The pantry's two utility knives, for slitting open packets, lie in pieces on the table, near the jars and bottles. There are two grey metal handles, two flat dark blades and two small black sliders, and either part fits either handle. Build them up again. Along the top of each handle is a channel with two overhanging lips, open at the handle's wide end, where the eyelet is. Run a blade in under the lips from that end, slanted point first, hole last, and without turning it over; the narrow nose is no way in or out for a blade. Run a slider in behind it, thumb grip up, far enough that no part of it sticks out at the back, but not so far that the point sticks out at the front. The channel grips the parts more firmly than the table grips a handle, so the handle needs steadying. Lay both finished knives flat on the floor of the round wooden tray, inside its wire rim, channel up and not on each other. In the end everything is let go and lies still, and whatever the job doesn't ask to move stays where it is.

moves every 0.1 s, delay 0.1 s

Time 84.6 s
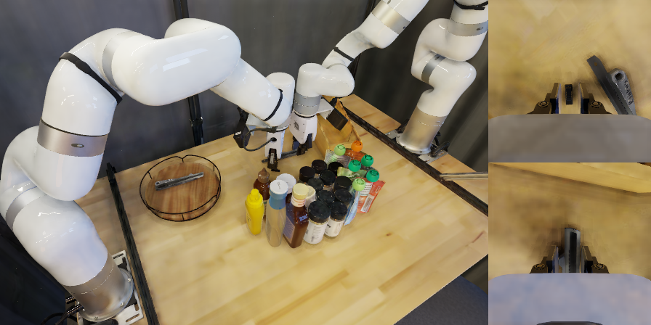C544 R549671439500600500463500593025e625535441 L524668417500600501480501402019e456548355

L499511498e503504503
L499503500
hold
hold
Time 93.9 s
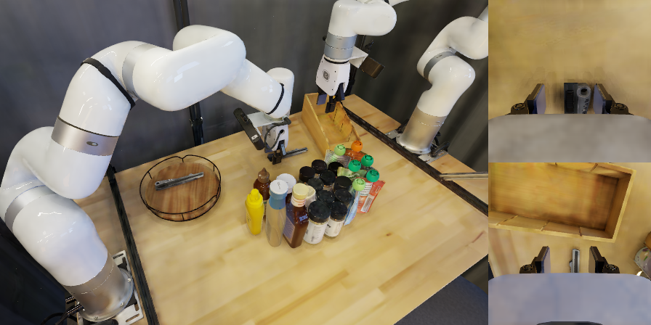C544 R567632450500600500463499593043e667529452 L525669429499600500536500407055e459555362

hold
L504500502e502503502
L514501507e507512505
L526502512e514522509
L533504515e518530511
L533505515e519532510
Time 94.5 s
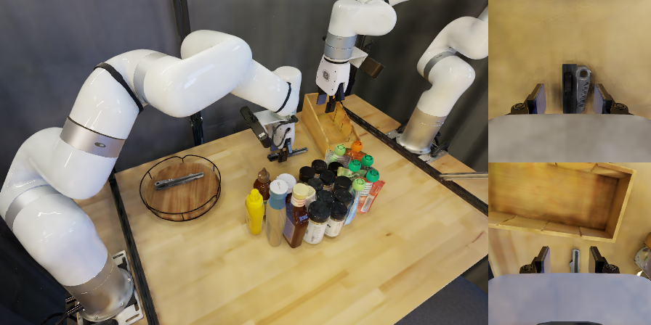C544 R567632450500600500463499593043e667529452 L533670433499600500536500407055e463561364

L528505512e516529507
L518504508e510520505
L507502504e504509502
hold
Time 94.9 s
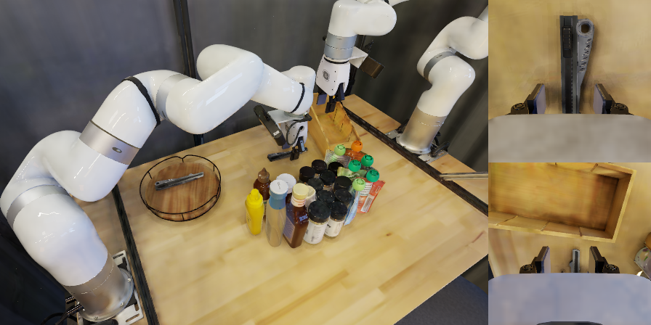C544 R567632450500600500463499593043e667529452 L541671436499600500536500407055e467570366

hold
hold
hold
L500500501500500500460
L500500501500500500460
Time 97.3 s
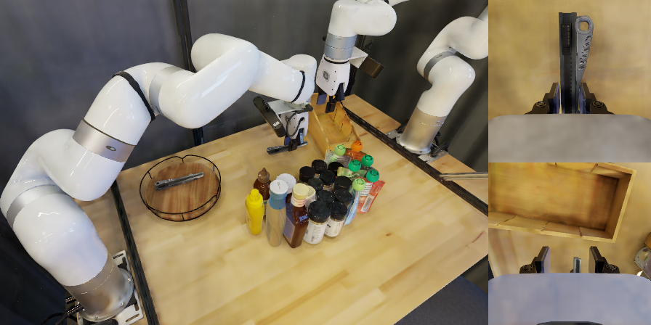C544 R567632450500600500463499593043e667529452 L539662435499600500536500407022e465563364

L483488497e490481494
L477484495501501501490e486476491
L472482493e483472487
L467481489e480469483
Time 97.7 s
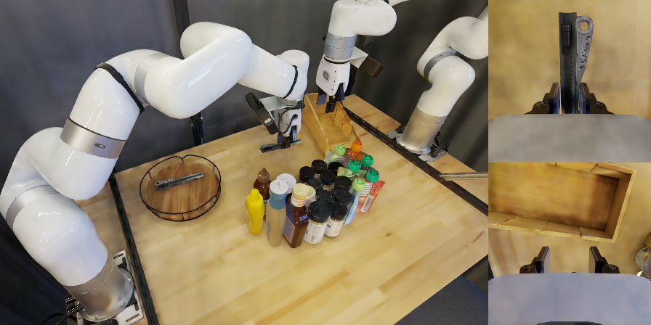C544 R567632450500600500463499593043e667529452 L531657433499600501535501406022e460555360

L460481487e477467480
L454481484e474466476
L451482480501500501490e472467472
L448484476e470468469
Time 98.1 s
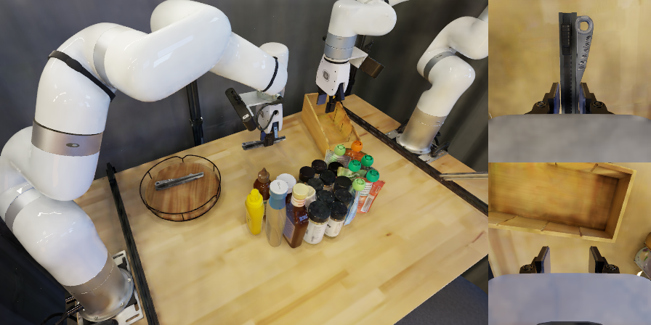C544 R567632450500600500463499593043e667529452 L514650427499600501534502406022e450542351

L446487471500499501490e468471466
L444491468e468474463
L445494465e468478460
L445497463500498500490e468482459
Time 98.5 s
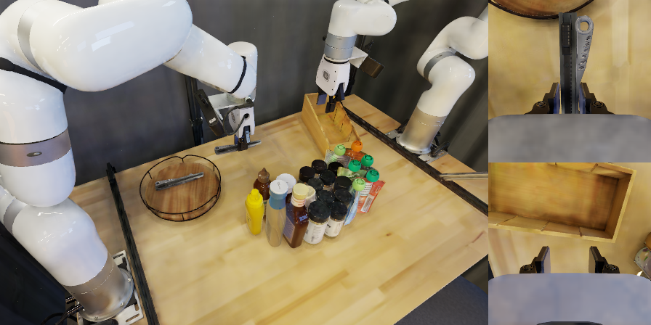C544 R567632450500600500463499593043e667529452 L492646415498600501535502406022e438532337

L448501461e470486458
L452504460499498500490e472490459
L456506461e474494461
L460508464500498499490e476497463
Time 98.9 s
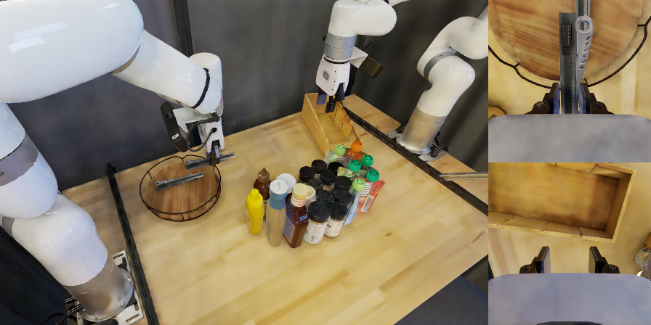C544 R567632450500600500463499593043e667529452 L472648400498600501537501407022e426527322

L466509466e479499466
L471510470499498499490e483501471
L478509476e486502477
L484507482e490502483
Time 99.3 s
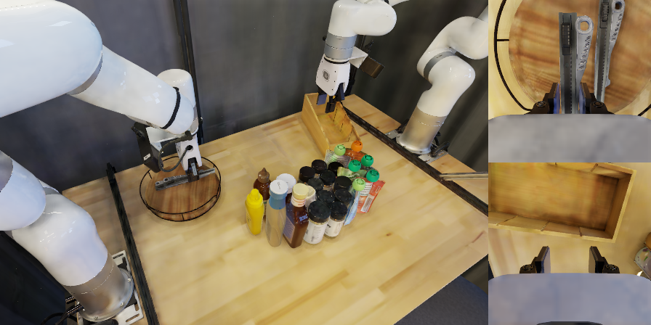C544 R567632450500600500463499593043e667529452 L461652387500600500539500408022e420527311

L491503489e494501489
L496501496e497501495
hold
hold
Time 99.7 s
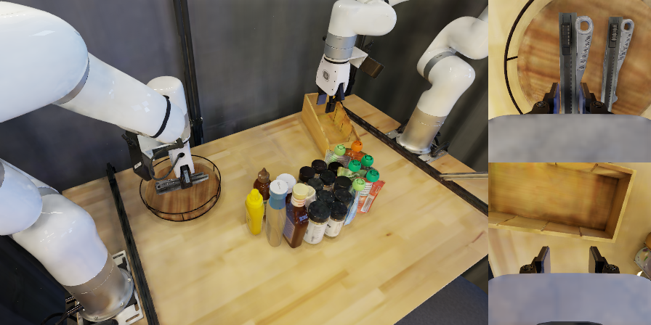C544 R567632450500600500463499593043e667529452 L459652385500600500539500408022e418527308

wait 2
L500512500e507499509
L500534500e519498528
L498541496e522498535
L497526492e513500521
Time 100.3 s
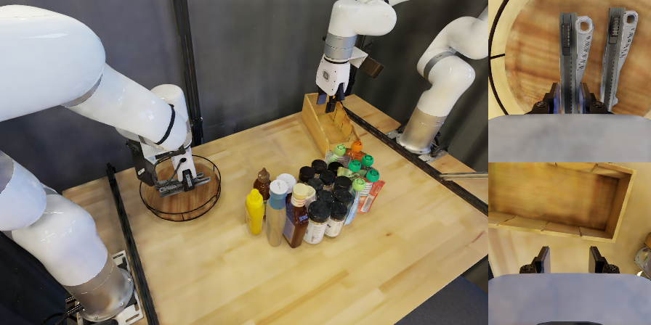C544 R567632450500600500463499593043e667529452 L459662386500600501539501408022e421527313

L499508496
hold
hold
hold
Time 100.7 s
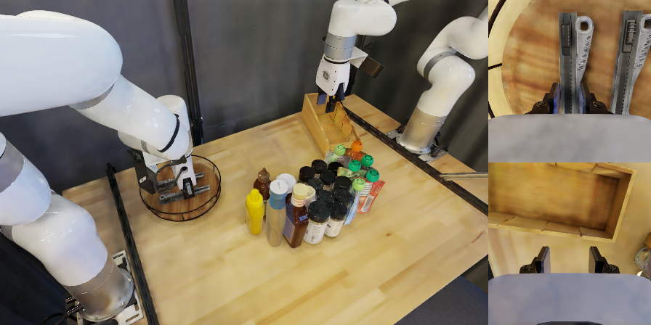C544 R567632450500600500463499593043e667529452 L459664385500600500539500408022e424526317

L500500500500500500518
L500500500500500500518
L500500500500500500516
L500500500500500500505
hold
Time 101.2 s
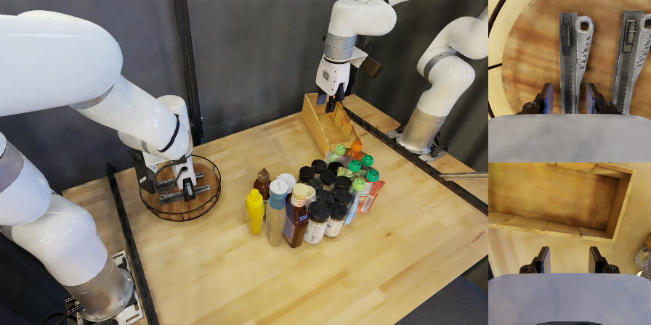C544 R567632450500600500463499593043e667529452 L459664385500600500539500408039e424526317

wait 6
L500495502e498500496
L500482505e493500486
L501465509e487501474
L500449511e482503464
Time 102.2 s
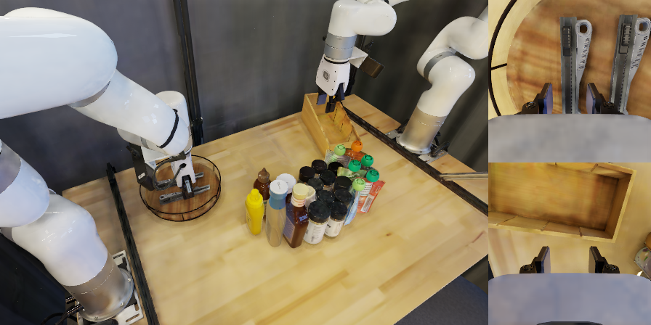C544 R567632450500600500463499593043e667529452 L458658385499600498539499408039e421527311

L497439510e480506458
L495436506503500498500e480509457
L493440501503500499500e482511460
L493451498e486511468
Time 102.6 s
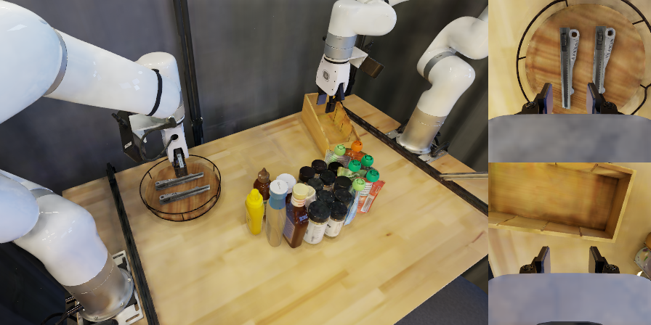C544 R567632450500600500463499593043e667529452 L455634385499600498539499408039e415529297

L495468499e492507480
L498486501e496503492
L500497501
hold
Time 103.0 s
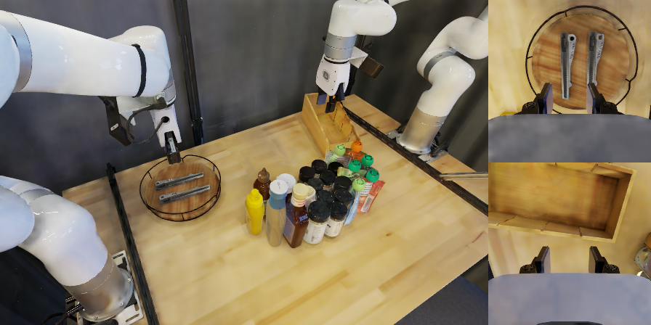C544 R567632450500600500463499593043e667529452 L454627385499600500539500408039e412532291

hold
hold
hold
hold
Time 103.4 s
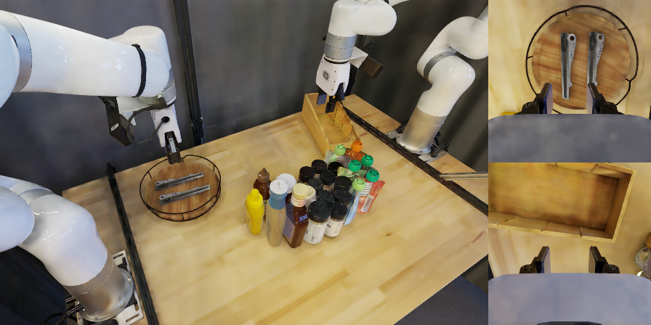C544 R567632450500600500463499593043e667529452 L454627385499600500539500408039e412532291

hold
hold
hold
hold
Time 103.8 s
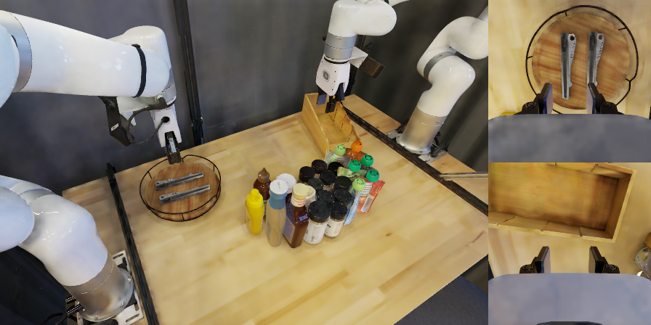C544 R567632450500600500463499593043e667529452 L454627385499600500539500408039e412532291

hold
hold
hold
hold
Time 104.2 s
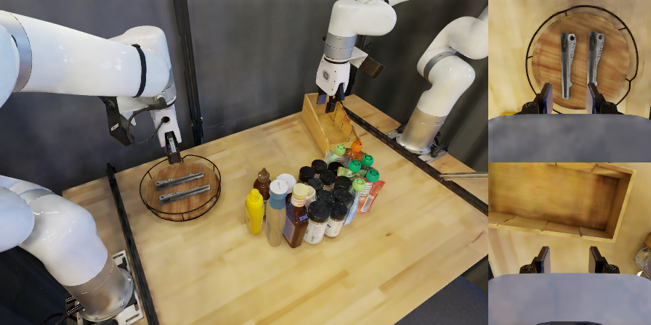C544 R567632450500600500463499593043e667529452 L454627385499600500539500408039e412532291

done
